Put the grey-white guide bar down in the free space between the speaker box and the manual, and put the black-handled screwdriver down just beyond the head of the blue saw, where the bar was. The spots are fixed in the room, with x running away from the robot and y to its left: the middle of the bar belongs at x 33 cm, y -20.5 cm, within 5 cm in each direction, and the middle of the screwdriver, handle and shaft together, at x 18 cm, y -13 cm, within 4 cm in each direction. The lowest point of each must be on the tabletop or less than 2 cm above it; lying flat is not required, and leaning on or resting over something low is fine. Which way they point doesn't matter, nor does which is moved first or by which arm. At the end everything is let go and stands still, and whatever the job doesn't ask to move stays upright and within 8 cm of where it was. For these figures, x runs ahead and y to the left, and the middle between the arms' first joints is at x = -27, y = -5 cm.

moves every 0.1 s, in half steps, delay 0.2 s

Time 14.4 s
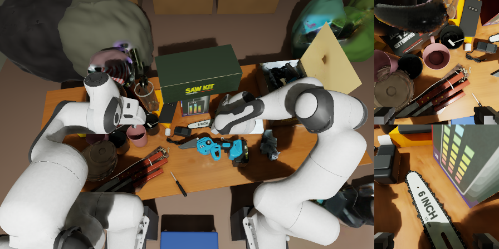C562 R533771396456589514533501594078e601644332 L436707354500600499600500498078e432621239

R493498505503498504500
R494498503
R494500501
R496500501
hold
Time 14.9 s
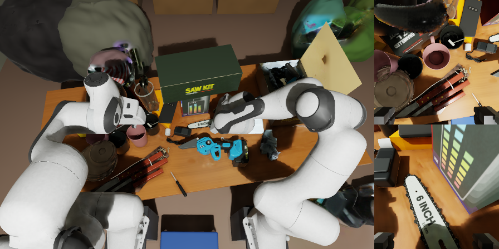C562 R532771397454587515531500595078e603646334 L436707354500600499600500498078e432621239

hold
hold
hold
hold
hold
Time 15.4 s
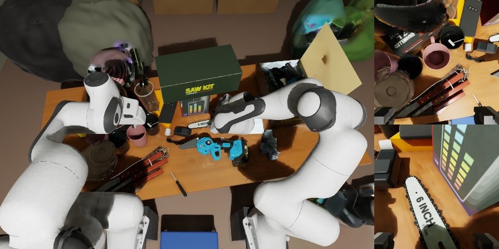C562 R531771397452587515531500595078e604647334 L436707354500600499600500498078e432621239

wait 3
R496514500500494500500
R492526501500490500500
R490534503500488500500
R489542505500486500500
R489544505498486498500
R491544505499486496500
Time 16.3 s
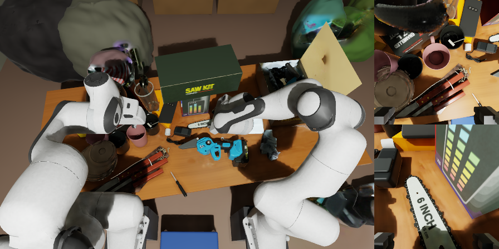C562 R530773397451586514528500596078e605649335 L436707354500600499600500498078e432621239

R492542503499488496500
R492540503499488496500
R494540503499486496500
R496538503499486496500
R498534504499490494500
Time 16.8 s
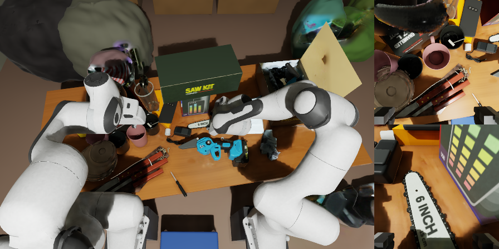C562 R528778398449585512523500597078e605654339 L436707354500600499600500498078e432621239

R500530502499492494500
R500526502499494494500
R500524500499494494500
R502522500499494494500
R502522500499494494500
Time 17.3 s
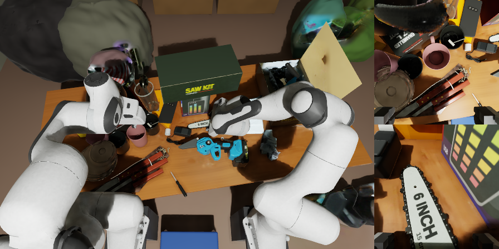C562 R528782398449585510520500598078e605658341 L436707354500600499600500498078e432621239

R502522500499494496500
R502524500499494496500
R502524500499496496500
R502524500499496496500
R502526500499496496500
R502528500499496496500
R502530500499496496500
R502530500499496496500
R502532500499496496500
R502530500499496496500
R502530500499496496495
R502530500499496496495
R502530498499496496495
R502530498499496496495
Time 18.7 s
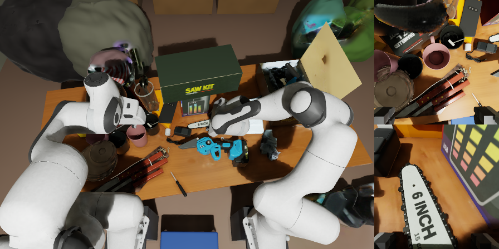C562 R528783398449586510520500598073e605658341 L436707354500600499600500498078e432621239

R502530498499498496495
R506526499499498496495e490518513
R506524501499498496495e490518513
R506524501499498496495
R508522503499500496495e490518513
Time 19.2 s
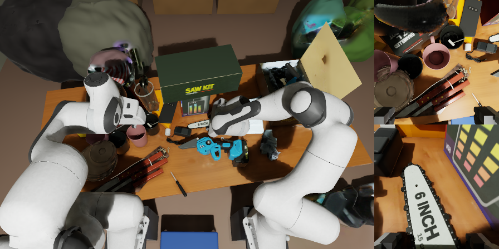C562 R527783397449586510519500598061e605658341 L436707354500600499600500498078e432621239

R508522501499500496495
R508522501499500496495
R512518501499500496495e488518513
R512516500499500496495e488518513
R512516500499500496495e488518513
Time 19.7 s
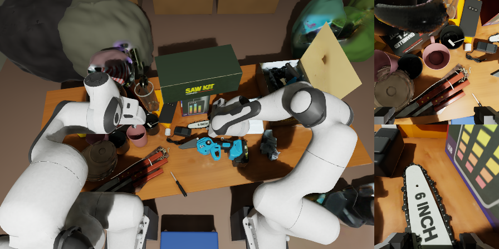C562 R527783397449586509518500598051e605658341 L436707354500600499600500498078e432621239

R512516500499500496495e490518513
R512516501499500496495e490518513
R512516501499502496495e488518513
R514514502499502496495e488518513
R500500500500500500508
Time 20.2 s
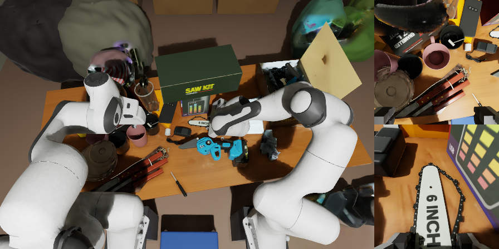C562 R527783397449586509517500599045e605658341 L436707354500600499600500498078e432621239

hold
hold
hold
hold
hold
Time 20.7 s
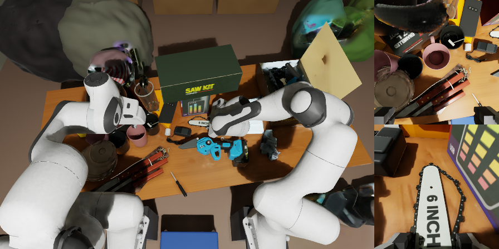C562 R527783397449586509516499599045e605658341 L436707354500600499600500498078e432621239

hold
hold
hold
hold
hold
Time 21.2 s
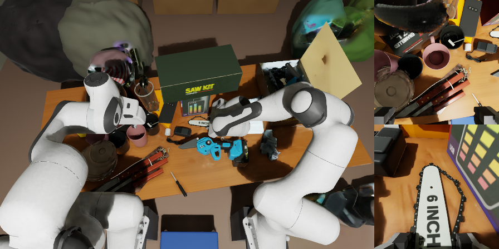C562 R527783397449586509517499599045e605659341 L436707354500600499600500498078e432621239

R500500500500500500505
hold
hold
hold
hold
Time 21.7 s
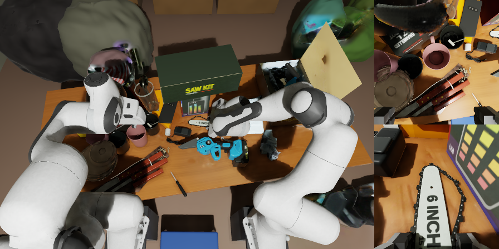C562 R527783397449585509517499599044e606659341 L436707354500600499600500498078e432621239

R511486495498506500500
R521472493498512500500
R542450489498524500500
R561430483498534498500
R580422476499542496500
R592424471499544494500
R576438469499534492500
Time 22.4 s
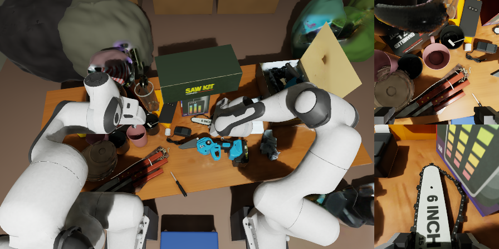C562 R532780398449585514529501596044e608657339 L436707354500600499600500498078e432621239

R580456472499536492500
R584468474499542494500
R563476478499532494500
R562480488500536496500
R561480499500542496500
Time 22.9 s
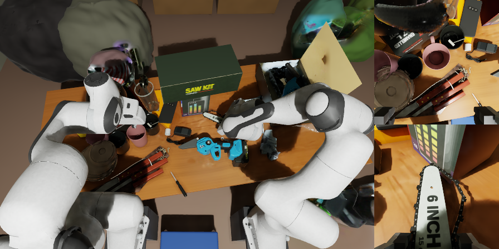C562 R546774396455586525551502586044e611648332 L436707354500600499600500498078e432621239

R550480522502548496500
R537480539502550496500
R513490560501550494500
R491498575501548494500
R481498570503538494500
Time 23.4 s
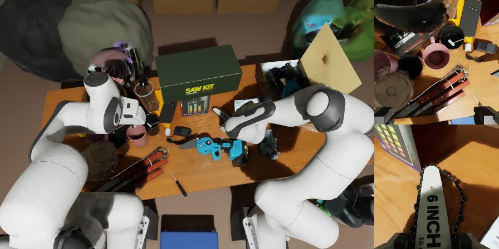C562 R555774399462585536572503569044e610648332 L436707354500600499600500498078e432621239

R474504565504532497500
R479510556504530497500
R488518551502528498500
R490518545502524498500
R493512537504520499500
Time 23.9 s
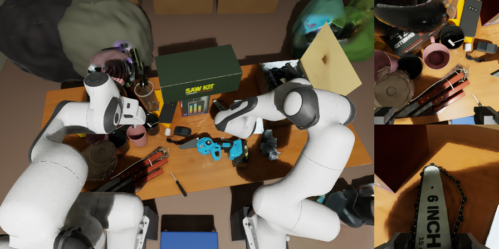C562 R552777410472586542585502552044e597650338 L436707354500600499600500498078e432621239

R494506532504518499500
R495504526504516499500
R493502523504514499500
R493500523504514497500
R491498521504514497500
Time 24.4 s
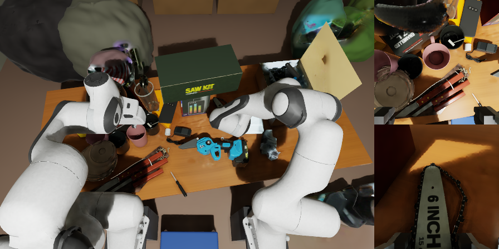C562 R551781415476586545590502544044e591654342 L436707354500600499600500498078e432621239

R491498521504514497500
R492494517504512499500
R495492511502508498500
R499492508502506498500
R501492504502506498500
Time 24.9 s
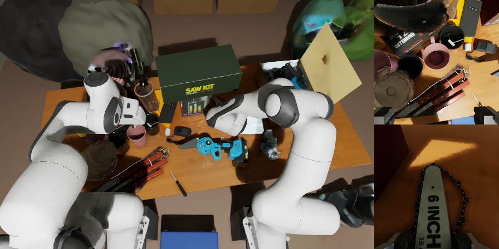C562 R549783418479586547592501539044e587657343 L436707354500600499600500498078e432621239

R501492504
R500492504
R500492502
R498492502
R498492502
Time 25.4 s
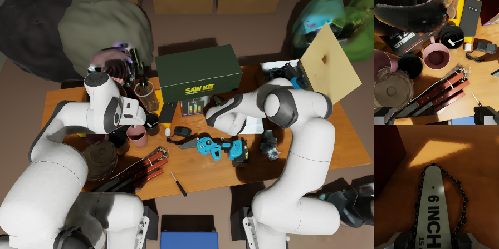C562 R549783419480586547593501536044e586657343 L436707354500600499600500498078e432621239

R500494502
R502494500
R504496500
R502496498
R502496498
R500496498
R500496498
R500496498
R500496498
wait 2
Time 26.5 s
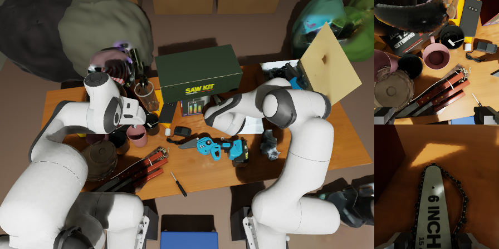C562 R549782419481585549594500535044e585657343 L436707354500600499600500498078e432621239

R500500496
R500500496
R500500496
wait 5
R500502500498500500519
R500502500498500500519
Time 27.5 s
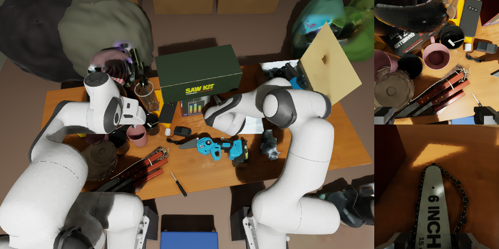C562 R549782419481585548593500536044e585656343 L436707354500600499600500498078e432621239

R500502500498500500512
hold
R500504498
R500506498
R500504500
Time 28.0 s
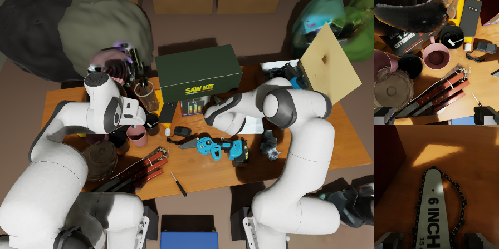C562 R549781419481586548593500536062e585656343 L436707354500600499600500498078e432621239

hold
hold
hold
hold
hold
hold
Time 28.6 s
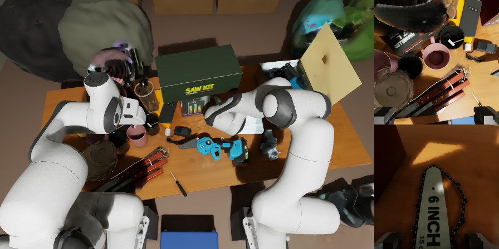C562 R549782419481586548593500536062e585655343 L436707354500600499600500498078e432621239

R500480486500498500500
R498460471500496500500
R478434437494484497500
R455414408488472497500
R438402385483464494500
R431396372479460489500
R438406379481466488495
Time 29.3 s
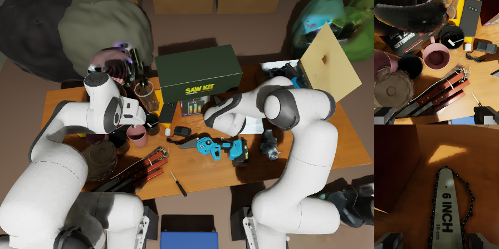C562 R545775412479588543590500543062e583648338 L436707354500600499600500498078e432621239

R447418389484472486495
R458430400488476486491
R477452427491484489491
R477460429491490491495
R475466426491494491500
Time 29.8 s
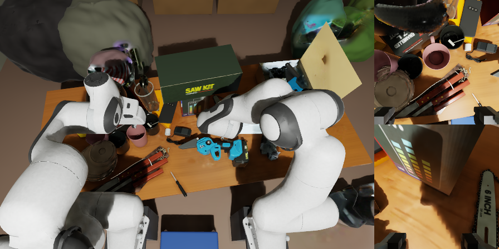C562 R532761394477593529579501562047e572630320 L436707354500600499600500498078e432621239

R466464419489494491496
R470470434491494493493
R467470429493496493500
R469472426493498493505
R466476417491498491500
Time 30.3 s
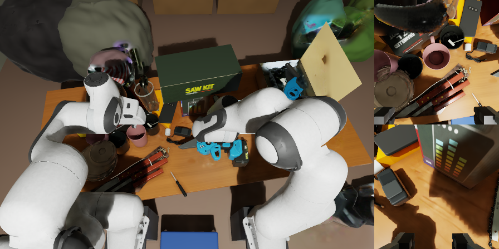C562 R525755382480595522575501567039e566624307 L436707354500600499600500498078e432621239

R472480430493498493500
R471482428493500493500
R471486424495502493500
R466488417493502491500
R474492430495502493500
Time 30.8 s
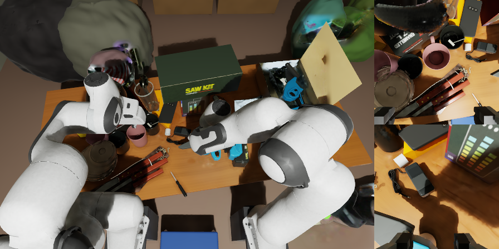C562 R518752370483597517573501568040e565620298 L436707354500600499600500498078e432621239

R473496428495504493500
R473500424495506493500
R470502416495506491500
R476502433497506494500
R477506429497506494500
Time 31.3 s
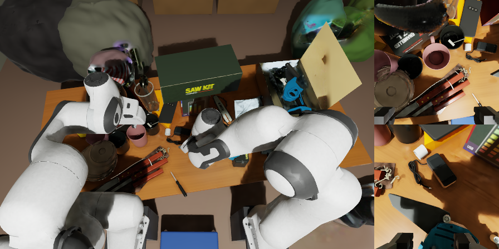C562 R510751357487598512574501567040e565618292 L436707354500600499600500498078e432621239

R475512424495506493500
R470516416495508491500
R474514430495506493500
R475518428495506493500
R477524425495506493500
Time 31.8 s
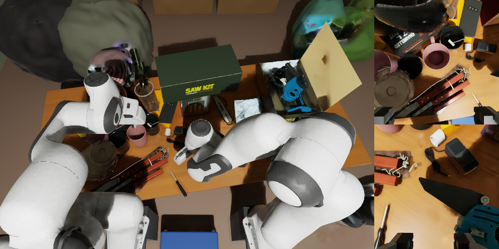C562 R504753343491599509576501565040e564618289 L436707354500600499600500498078e432621239

R474530416495508493500
R478528431497506494500
R477536429495506493500
R477542429495508493500
R475548424495508493500
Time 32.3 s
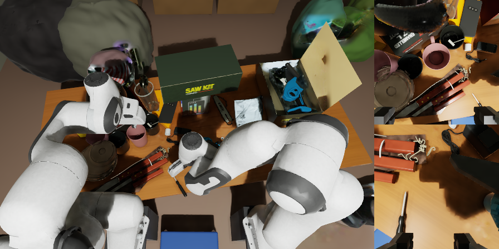C562 R500756330494600505578501562040e562618287 L436707354500600499600500498078e432621239

R478544435495508493500
R479542441497508496500
R480538449496506498500
R479534457498506498500
R479532461
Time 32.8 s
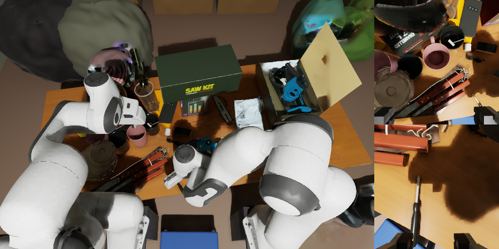C562 R497761318499600502581500559040e557619287 L436707354500600499600500498078e432621239

R478530467500504502500
R479526473500504502500
R481524477
R480524479
R480522479500504502500
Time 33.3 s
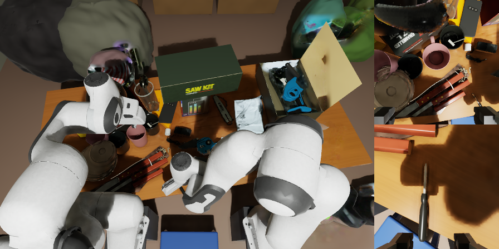C562 R496765312501600500582499557040e554621287 L436707354500600499600500498078e432621239

R481524477
R482520482
R484518486
R485516490
R485514494
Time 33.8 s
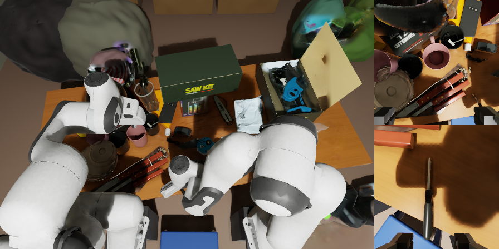C562 R495766309502600500583499555040e552621288 L436707354500600499600500498078e432621239

R487512494
R487512494
R489512495
R492510497
R496506500
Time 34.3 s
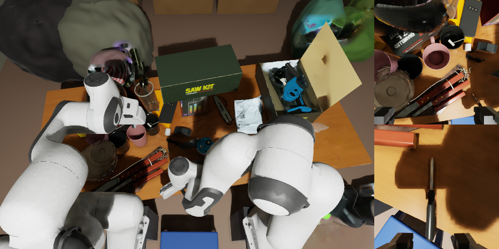C562 R494767308501600500583499555040e551622288 L436707354500600499600500498078e432621239

hold
R501498504
R503496504
R504496502
R502496500
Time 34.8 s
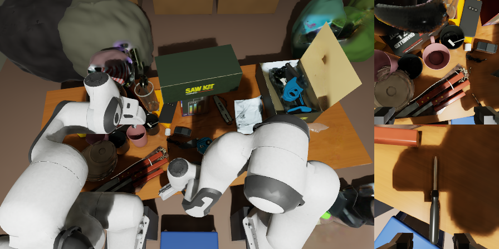C562 R493769308500600500584500555040e549623289 L436707354500600499600500498078e432621239

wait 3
R502496500
R502496500
R502496500
R502496500
R502498500
hold
R504498500
R504500500
R504500499
R502512500
R498526500500502500500
R494544501500504500500
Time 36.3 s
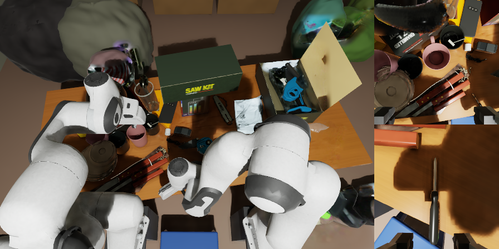C562 R493768308500600500584500555040e550623289 L436707354500600499600500498078e432621239

R492558503500506500500
R490558503500506500500
R486560502
R484554502
R484550502
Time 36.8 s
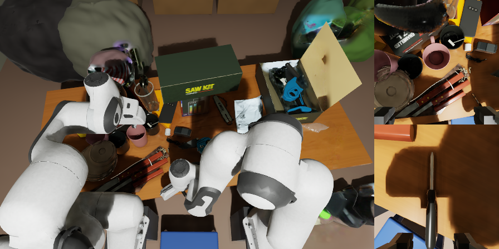C562 R494773308500600500584500554040e546625291 L436707354500600499600500498078e432621239

R484540502
R485536504
R485536504
R485536504
R487538504
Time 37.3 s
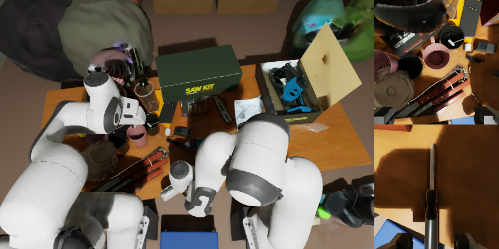C562 R493778308500600499584500554040e541629293 L436707354500600499600500498078e432621239

R488536502
R488532502500504500495
R487526504502504500495
R487522504502504500493
R487518504502504500493
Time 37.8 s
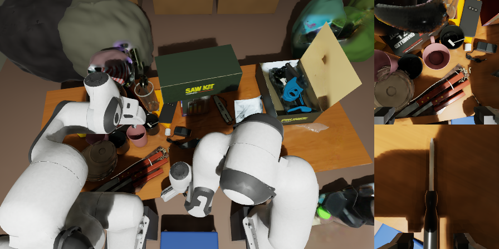C562 R493781308500600499584500554035e538631294 L436707354500600499600500498078e432621239

R488518502502504500493
R488518502502504500493
R490516503502502500493
R494514501500500500493
R498506502500500500494
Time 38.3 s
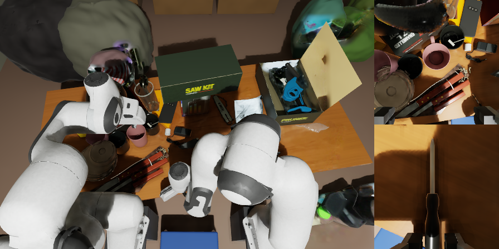C562 R492782308500600500585500553018e537632294 L436707354500600499600500498078e432621239

R498504502500500500495
R498504502500500500495
R498504502500500500506
R498504502
R498504502
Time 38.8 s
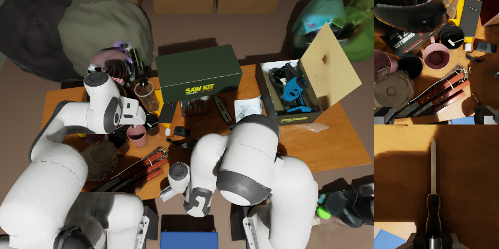C562 R492782308500600500585500553014e537632294 L436707354500600499600500498078e432621239

R500504500
R500504500
R500504500
R500504500
R500504500
R500506500500500500514
R500506500500500500509
R500506500
hold
R500496500500500500493
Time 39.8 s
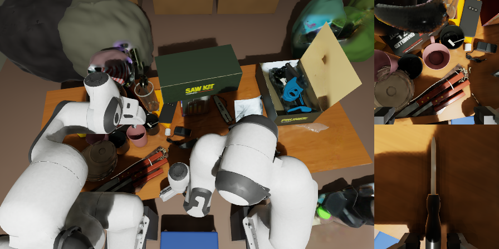C562 R492783308500600500585500553023e536633294 L436707354500600499600500498078e432621239

R500492500500500500493
R500492500500500500493
R500492500500500500494
R502492500500500500495
R502492500500500500495
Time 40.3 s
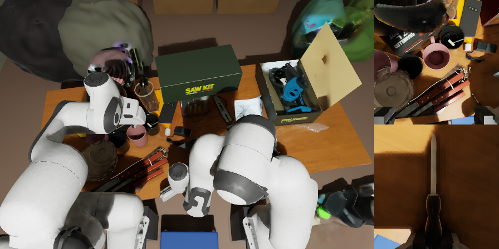C562 R492784308500600500585500553014e535633295 L436707354500600499600500498078e432621239

R502494500500500500506
R502494500
R504494499
R504496499
R506498497
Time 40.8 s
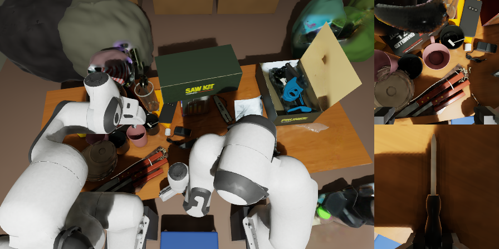C562 R491783309500600500585500553014e535633294 L436707354500600499600500498078e432621239

R506500497
R504500499
hold
hold
hold
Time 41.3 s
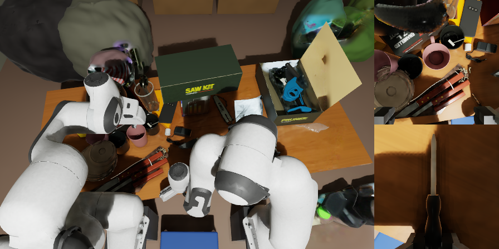C562 R492783308500600500585500553014e536632294 L436707354500600499600500498078e432621239

R513476510502500500500
R526452521504498502500
R547420540505498505500
R565394557507496505500
R580382572507496505500
R585378579505496505500
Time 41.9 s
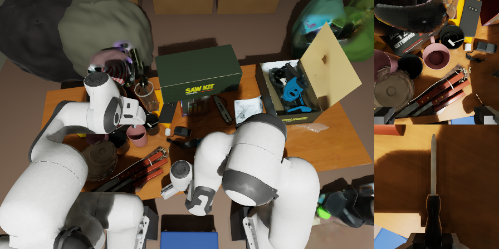C562 R495777311499600501585500552014e542628293 L436707354500600499600500498078e432621239

R586388585504498502500
R584398587502502502500
R572420584500504502500
R559438576500504502500
R551454575498504502500
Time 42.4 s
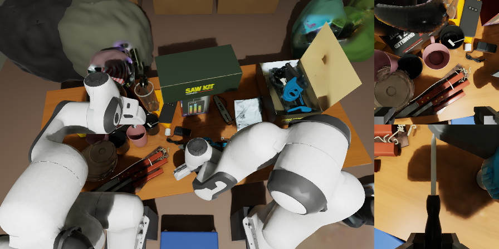C562 R509758328499600504586499550014e564617286 L436707354500600499600500498078e432621239

R547468576498508502500
R544476584496510501500
R539480592496510501500
R523486571496506501500
R521494575496508501500
